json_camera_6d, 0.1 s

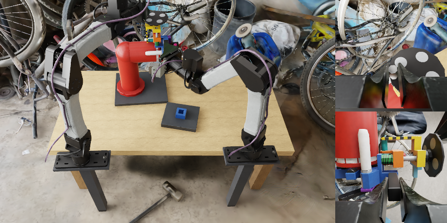R -10 -268 1158, -67 -61 43, 4 -60 -80, 19. L -88 -410 1121, 48 -59 66, 88 39 -29, 15. Camera 1402, 0 -66 -75
{"right": {"position": [-0.010, -0.268, 1.158], "rotation": [-0.739, 0.522, -0.425, 0.035, -0.601, -0.799], "gripper": 0.019}, "left": {"position": [-0.088, -0.410, 1.121], "rotation": [0.083, -0.712, -0.697, 0.876, 0.386, -0.290], "gripper": 0.015}}

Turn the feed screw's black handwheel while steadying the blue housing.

{"right": {"position": [-0.012, -0.261, 1.159], "rotation": [-0.732, 0.536, -0.421, 0.025, -0.596, -0.803], "gripper": 0.000}, "left": {"position": [-0.075, -0.415, 1.131], "rotation": [0.104, -0.707, -0.700, 0.789, 0.487, -0.375], "gripper": 0.000}}
